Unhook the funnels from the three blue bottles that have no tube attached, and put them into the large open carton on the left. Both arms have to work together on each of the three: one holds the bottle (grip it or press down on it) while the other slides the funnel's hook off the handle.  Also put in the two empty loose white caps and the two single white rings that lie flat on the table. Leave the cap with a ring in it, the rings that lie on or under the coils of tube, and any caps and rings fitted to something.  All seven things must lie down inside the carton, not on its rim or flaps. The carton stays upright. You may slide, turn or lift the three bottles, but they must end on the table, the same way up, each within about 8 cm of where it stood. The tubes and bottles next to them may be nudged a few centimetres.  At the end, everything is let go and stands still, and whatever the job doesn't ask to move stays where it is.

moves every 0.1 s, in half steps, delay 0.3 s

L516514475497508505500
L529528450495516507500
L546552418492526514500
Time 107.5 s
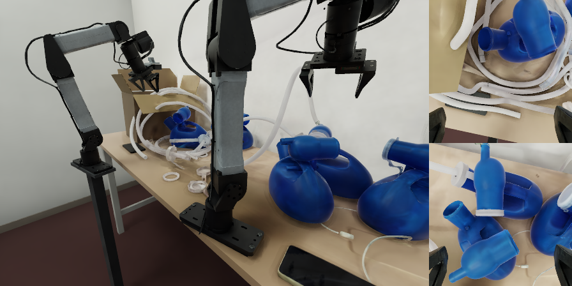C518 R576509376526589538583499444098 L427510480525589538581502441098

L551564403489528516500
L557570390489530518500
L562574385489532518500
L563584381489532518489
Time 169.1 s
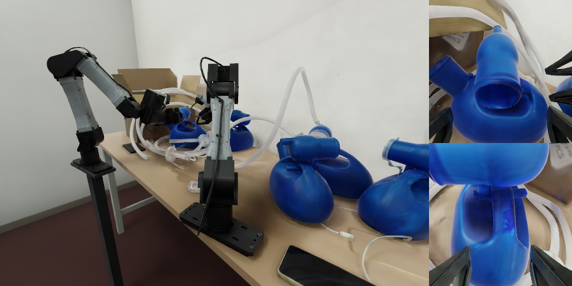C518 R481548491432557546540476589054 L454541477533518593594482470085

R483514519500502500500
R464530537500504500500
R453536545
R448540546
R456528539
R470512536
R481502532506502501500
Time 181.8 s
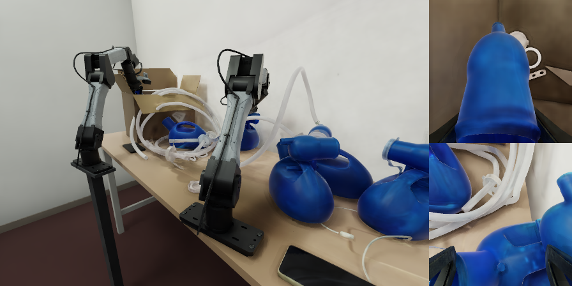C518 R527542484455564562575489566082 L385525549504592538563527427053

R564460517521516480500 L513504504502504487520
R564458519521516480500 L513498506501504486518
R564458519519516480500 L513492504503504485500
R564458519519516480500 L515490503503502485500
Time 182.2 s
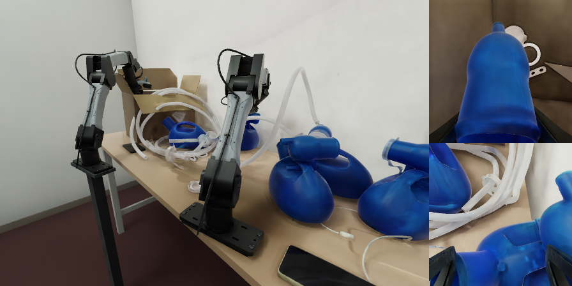C518 R527542484455564562575490565082 L384528549504594535562525426062

R564458519519516480500 L515490503504502487500
R564458519519516480500 L515490503502502489500
R564458519519516480500 L513492502502502491500
R564458519519516480500 L508492501503502493500
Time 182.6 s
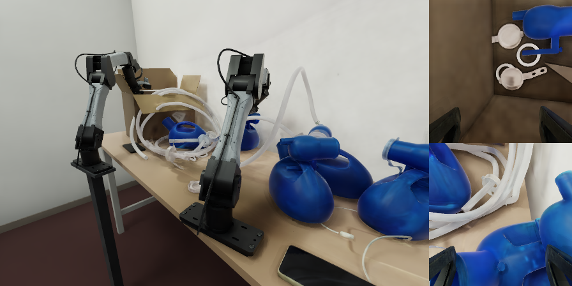C518 R527542484455564562575490565082 L384529550506593535562524425071

R564458519519516480500 L504494501
R564458519519516480500 L500494500
R564458519521516480500 L498496498
R564458519521516480500 L498496498
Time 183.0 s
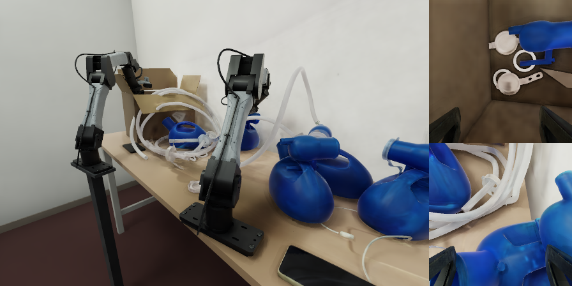C518 R527542484455564562575490565082 L386528550511593536562522425071

R564458519519514480500 L498496498
R564458519519514480500 L500496498
R564458519521514480500 L500496498
R562460519519514480500 L500496498
R559462520519514480500 L500496498
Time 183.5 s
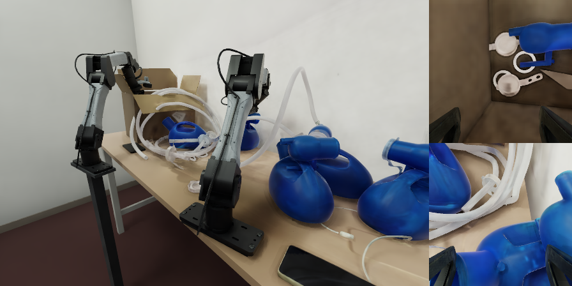C518 R527542484455564562575490565082 L386528550511593536562522425071

R557462520519514480500 L500496498
R557462520519514480500 L500496498
R557464520519514480500
R557462520519514480500
R555464520519514480500
R555464520519514480500
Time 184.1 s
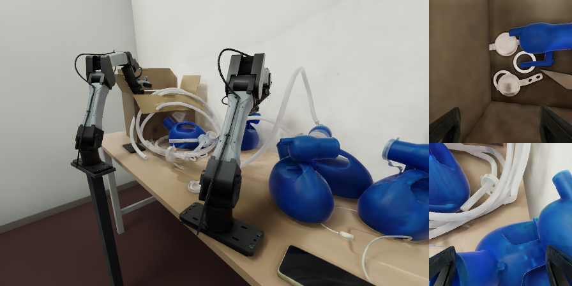C518 R528541484455564563576490565082 L386528550511593536562522425071

R555464520519514480500
R535464514519514480500
R514464510519512480500
R512448508519512480500
R508428513519510482500
R507412515518506487500
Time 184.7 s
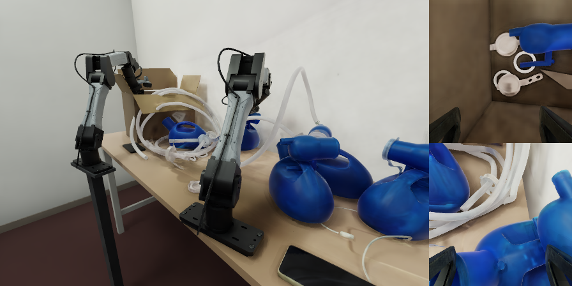C518 R529542483457564563576489563082 L386528550511592536562522425071

R505400513518504489500
R496394513519502492500
R487408506514498499500
R482434501509496504500
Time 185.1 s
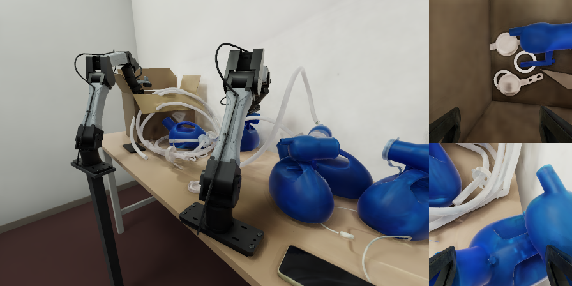C518 R531540483464566566578483560082 L386528550510593537562523425071

R478448500509494504500
R478466502507494507500
R478474502505494507500
R478472504507494507500
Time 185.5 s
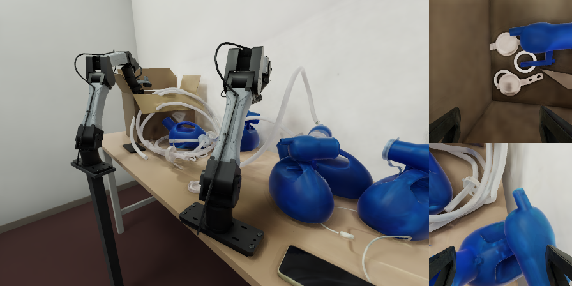C518 R533530484469565569578476557082 L386528550510593536562523425071

R479472506509494506500
R481470506509494506500
R485472505509496504500
R489474504509496502500
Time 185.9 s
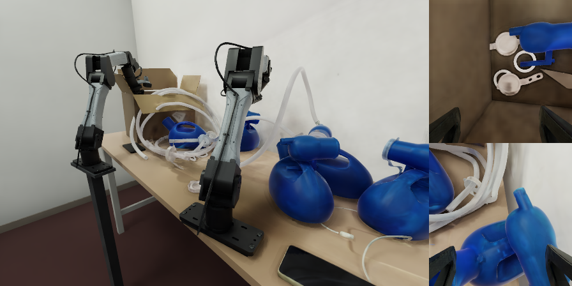C518 R532530484469566569579477558082 L386528550510593536562522425071

R492478503506498501500
R494480503506498499500
R496484501
R496490501
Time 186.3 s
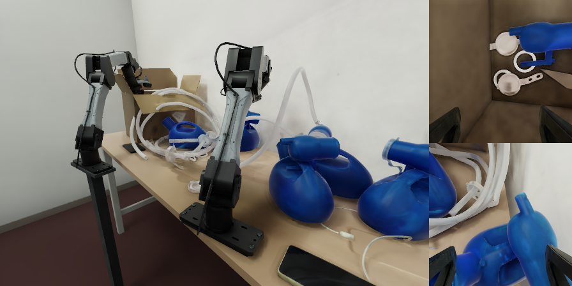C518 R531529484466564569579479558082 L386528550510593536562522425071

R498492498
R497494496
R497494496
R500494498
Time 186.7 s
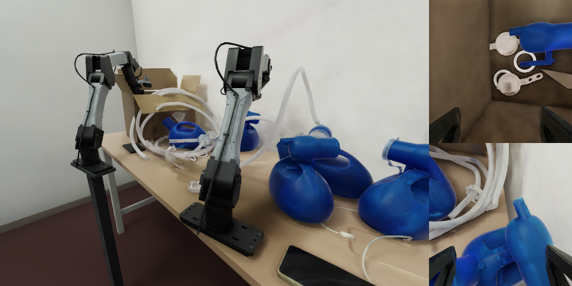C518 R531527485466562570578478558082 L386528550510593536562522425071

R500494498
R500494498
R500496498
R500496498
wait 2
R502504500
R502504500
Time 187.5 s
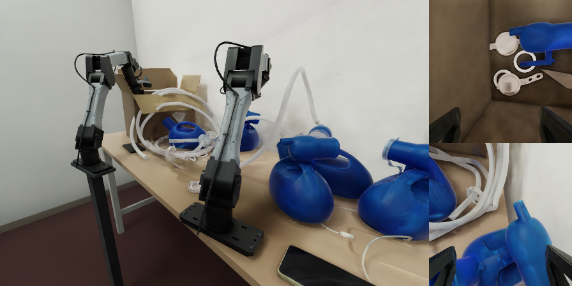C518 R531526485466562571578477558082 L386528550510593536562522425071

R513506502501498494500 L512478488500510498500
R523508504504496489500 L524456473501520496500
R538510507509494482500 L546430461506532491500
R551518511510492478500 L566426451510538486500
R564524515511490472500 L597422439511550482500
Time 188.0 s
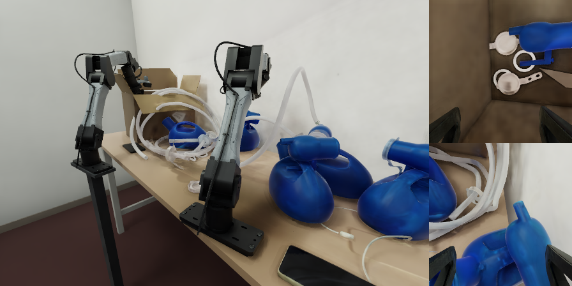C518 R531525485466562571577475559082 L386524549511592538561524424071

R577528518515490469500 L620412431518556476500
R581548518512490467500 L635412428522562474500
R580564516510490468500 L643424425523564471500
R576572514509488470500 L650452430519564472500
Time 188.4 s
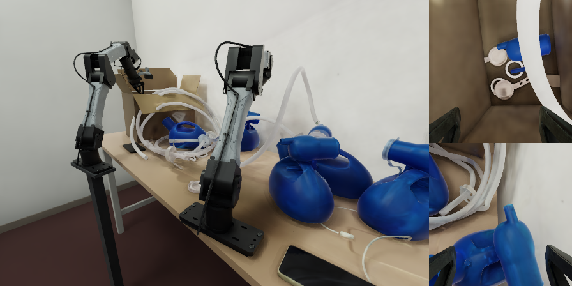C518 R534522485468559574571463560082 L395515544522589539550525417071

R573578509507488470500 L654476441518564474500
R564586504504488475500 L658496453518564474500
R557590500502488479500 L661506456517564472500
R546586496501490482500 L658516455519564472500
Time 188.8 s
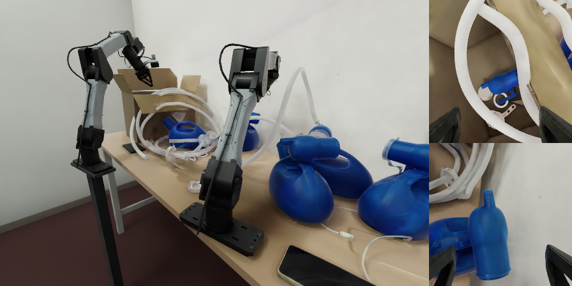C518 R544522486474557578560446559082 L416503531544581539526530408071

R540580495499490486500 L658518453521564470500
R531570492500492490500 L657526449520566468500
R527556491501492492500 L655530447522566465500
R523552490499494494500 L652538443520564466506
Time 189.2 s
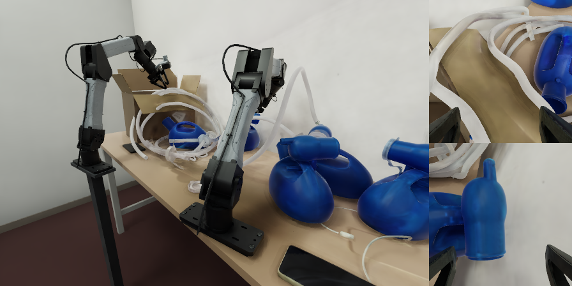C518 R551532485477559577549438562082 L442508521563574523497532405071

R519540490 L650544440520564466506
R515534491 L649548438520562466505
R512532490498498502500 L647564438516562467500
R510522490 L645582437513562469500
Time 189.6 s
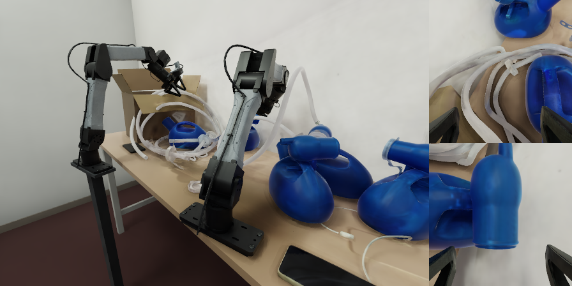C518 R553537484477560577545436563082 L462514512575566508475539411075

R511514494 L640590431513560469500
R511514494 L633588427512560467500
R509514494 L626586420512558467500
R509514492 L614580424510554468500
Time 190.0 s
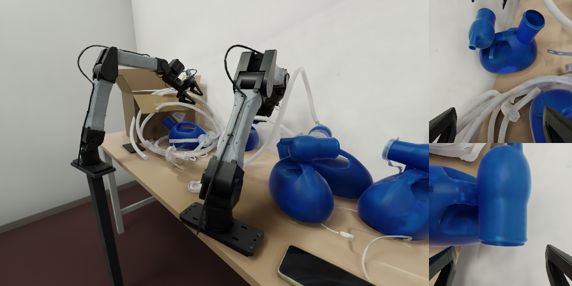C518 R553539483477560576544436564082 L486525499583554486454550427078

R509514492 L602580424509550470500
R509512494 L587570433507542472500
R506506497 L577558441507538474500
L565540454508530476500
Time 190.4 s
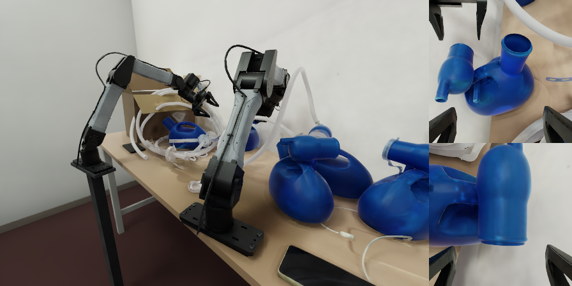C518 R554540483477560576544437564082 L502537488583547468444558440078

R498504500 L554530462506526479500
R498504500 L537526471503520485500
R498504500 L526528477501514492500
R498504500 L516526485497510496500
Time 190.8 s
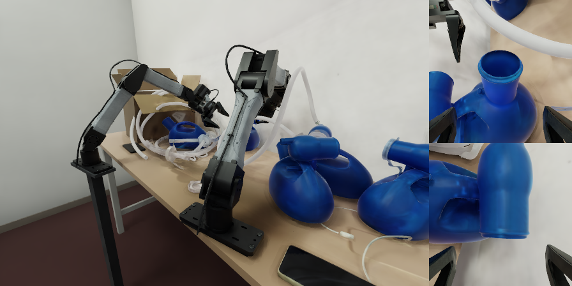C518 R555541482476560576544437563082 L513547479580541457441564451078

L510522488497508496500
L507520493497508496500
L507520493497508496500
L506520491497508496500
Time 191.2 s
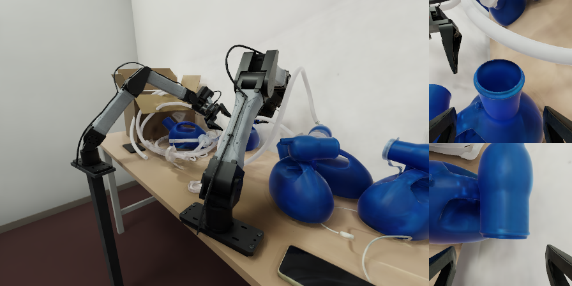C518 R555541482476560576544437563082 L517548477579539454441567455078

L507520493498508498500
L505520493496506499500
L503512493
L499502494
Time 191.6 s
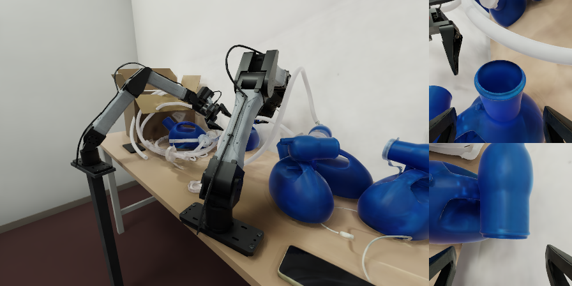C518 R555541482476560576544437563082 L517548477579538453441567455078

hold
hold
hold
hold
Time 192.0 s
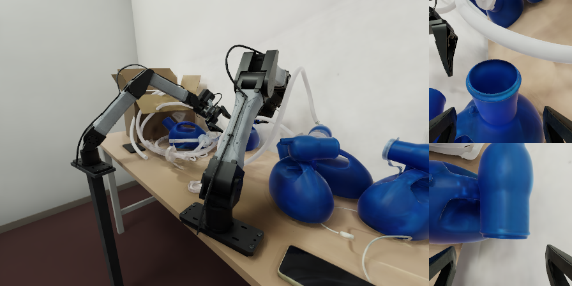C518 R555541482476560576544437563082 L518550476579537451440567456078

hold
L498504500
L498504500
L498504500
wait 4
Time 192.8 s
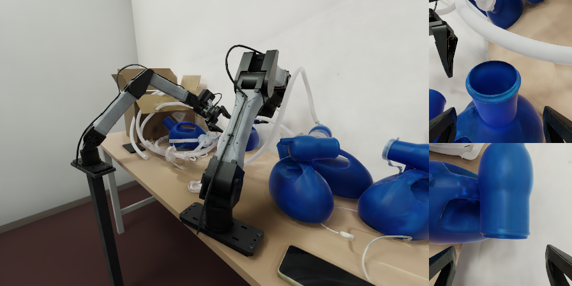C518 R555541482476560576544437563082 L518550476578537450440567456078

L521502494500496502500
L544506486500492502500
L557508477500492502500
L561512479502494500500
L551512489504494499500
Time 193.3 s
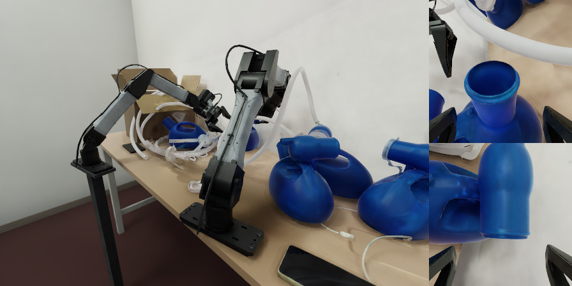C518 R555541482476560576544437563082 L518551475578537450440566455078

L542510498504494497500
R496516521498502500500 L533504504506494497500
R492530542496502501500 L528502507506494497500
R492536554 L524500508506496497500
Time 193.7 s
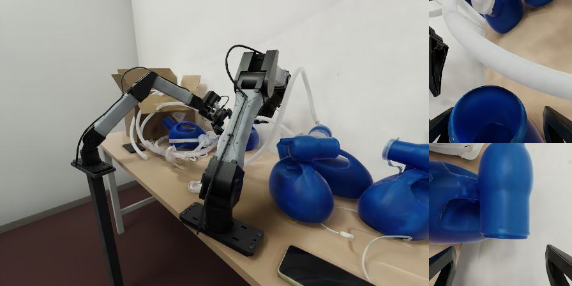C518 R555541482476560576544437563082 L525553469578538449439565455078

R487538561 L520498507506498497500
R484530548500500500500 L518498507504498497460
R489520539 L514500510504496497460
R495510529 L512502508504496499460
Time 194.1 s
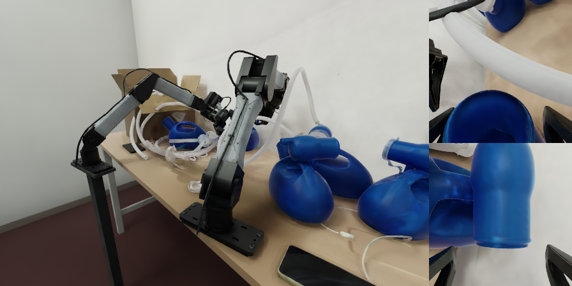C518 R554545488476561576544437564082 L528554468578538450440566455078

R499504529 L510504508504498499460
R498502525 L510506508504498499460
R496500521 L510506508504498499460
R497500519504500499460 L507504507
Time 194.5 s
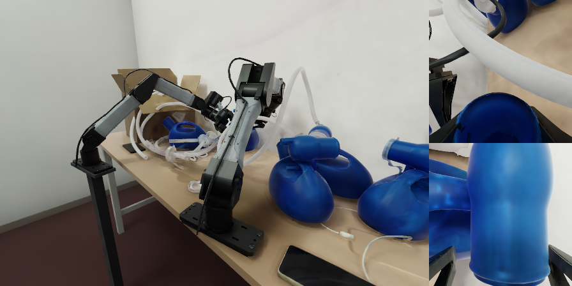C518 R553548491476561575544438565082 L528553468578537450440566455052

R497498517504500499460 L505504505
R499498514502500500460 L503504506
R492506510500498502460 L503504508
R492504510500498502460 L503504508
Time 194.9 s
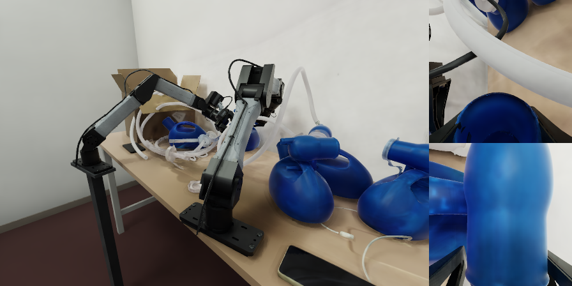C518 R553548493477561576544437564060 L529553468578537450440565455052

R492506510500500502460 L503504506
R494504509 L503504506
R494506509 L501504504
R494506509 L501504504
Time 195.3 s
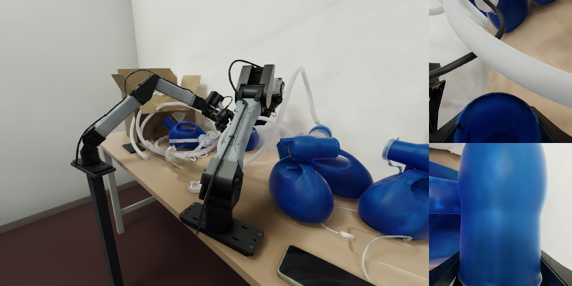C518 R553548493477561576544437564055 L529553468578537450440565454052

R493504507 L501504504
R493504507 L501504504
R493504507 L501504504
R493504507 L501504504
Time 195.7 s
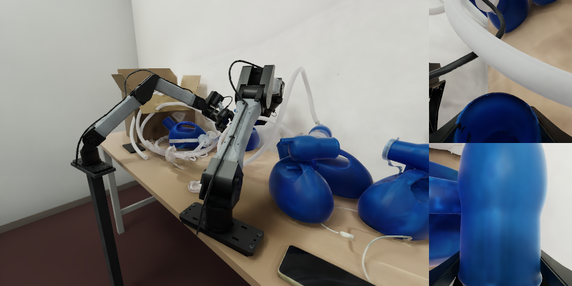C518 R553548493477561576544437564055 L529553468578537450440565454052

R493504507 L503504504
R493504507 L502504502
R502496502502504500490 L500502500
R509488496504508497490 L498500498500500500490
R522484488506520497490
R535480481508530497490
R543482470507534495490
R546486461505534493490
R546490453502530491490
R549496444498528490490
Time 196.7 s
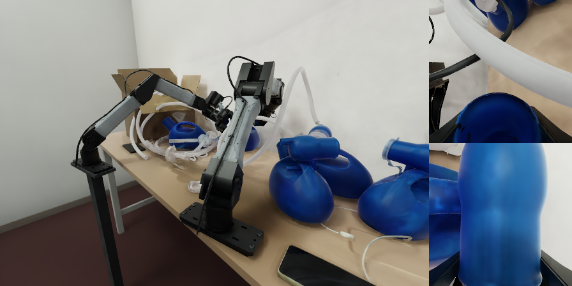C518 R554548492480559578550437560055 L529553468578537450440565454052

R546500439494522491490
R548506432491518494490
R552508427489512496490
R552510427489508496490
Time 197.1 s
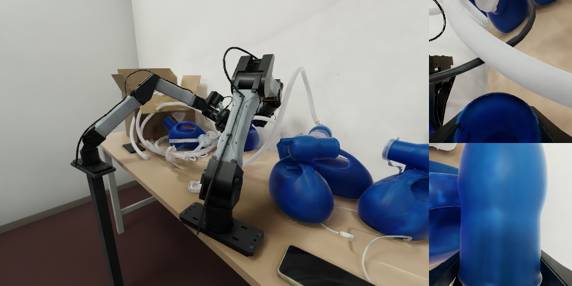C518 R555548489488556582555435553055 L529553468578537450440565454052

R546504429489504496490
R536496432489502496490
R527482438491502496490
R522470443491504496490
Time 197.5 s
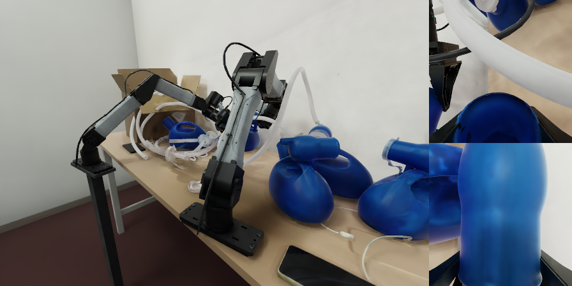C518 R561550482493557582558436550055 L529553468578537450440565454052

R516470452493502495490
R511470461495502495490
R510470468497502492490
R511470470499502492490
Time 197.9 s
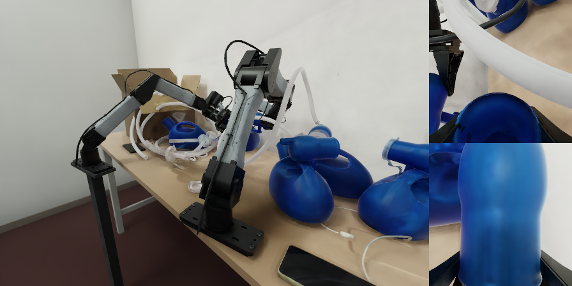C518 R564550478493560580559438551055 L529553468578537450440565454052

R511470472499502492490
R511472472499502492490
R512472475501502494490
R512476486503502495490
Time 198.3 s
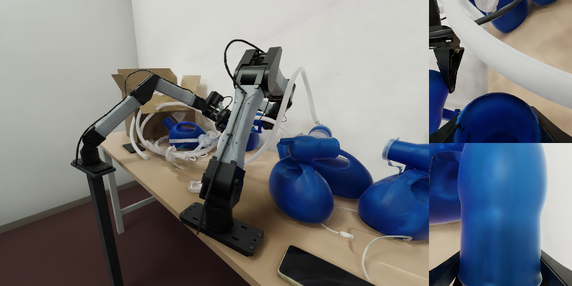C518 R564550477493561579559439552055 L529553468578537450440565454052

R508484497
R502494502
R499500504
R499500504
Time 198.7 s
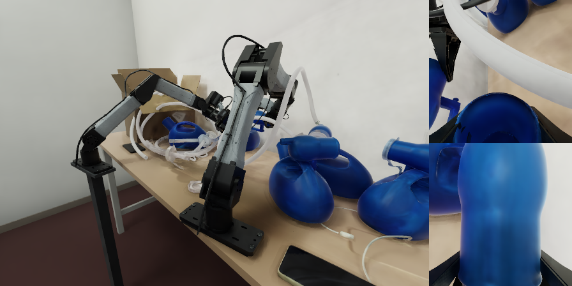C518 R565546473495562579558438552055 L529553468578537450440565454052

R499496506
R499496506
R499496504
R501498504
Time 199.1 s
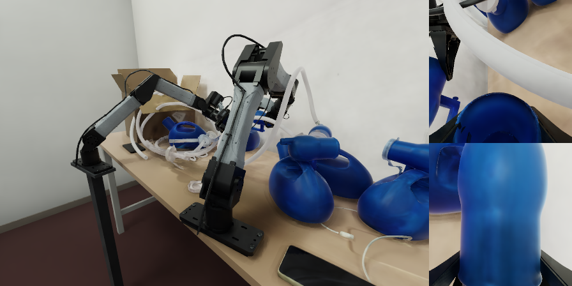C518 R565547473495562579558438552055 L529553468578537450440565454052

hold
hold
hold
L490498502500502502490
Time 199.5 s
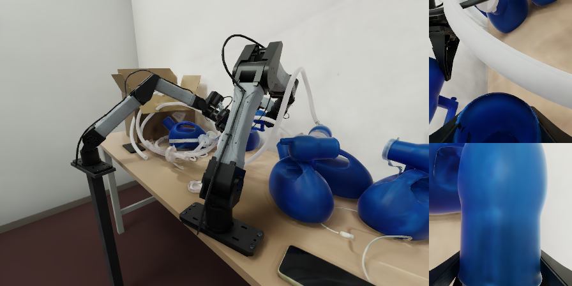C518 R566546473496561579558437552055 L529553468578537450440565454052

L482498503498506502490
L472498501498514502490
L459498499498520502490
L448498504497524505490
L438498505493526507490
L436498506489524508490
L438498503487522508490
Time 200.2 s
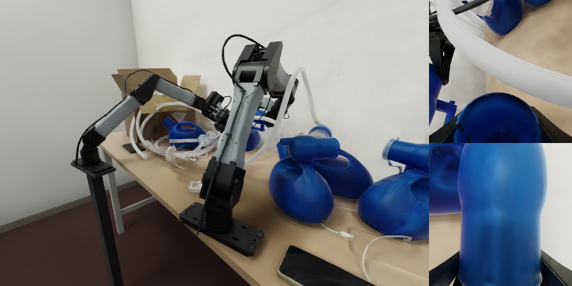C518 R566546473496561579558437552055 L528553468576538447439568460052

L447496500486516511490
L459496497486512511490
L469494496484508511490
L477494496484504511490
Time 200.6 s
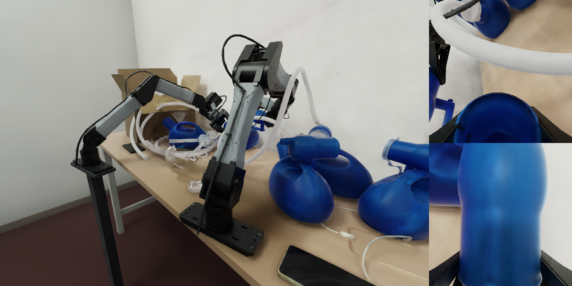C518 R566546473496561579558437551055 L522554471571538441436570468052

L479494496482502511490
L479494496482502511490
L479494496482502511490
L479492496482502511490
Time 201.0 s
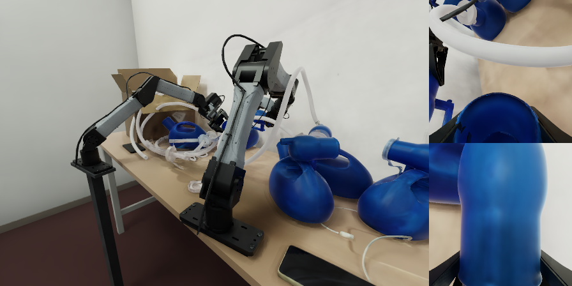C518 R566546473496561579558437551055 L520554472570539440436571472052

L481492495482500511490
L481492495482500513490
L483494495484500511490
L484494493484500511490
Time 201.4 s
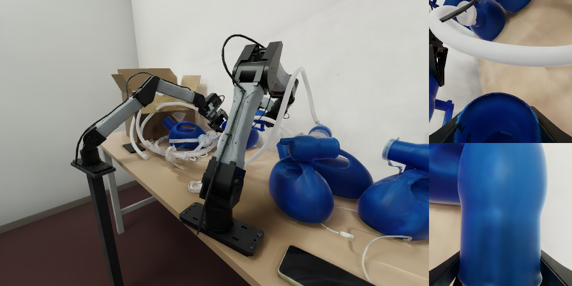C518 R566546473496561579558437551055 L520554472569539439436571472052

L490496488487502508490
L494496487491502506490
L498496488494502503490
L500498490
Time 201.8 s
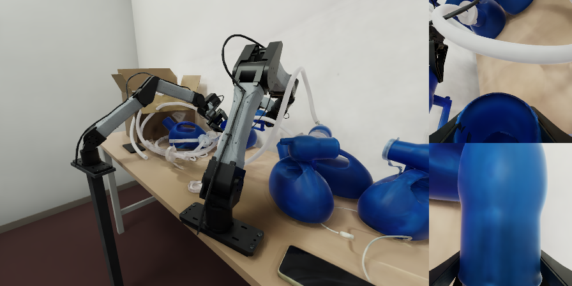C518 R566546473496561579558437551055 L518553473569538438434568469052

L501498494
L501498496
hold
hold
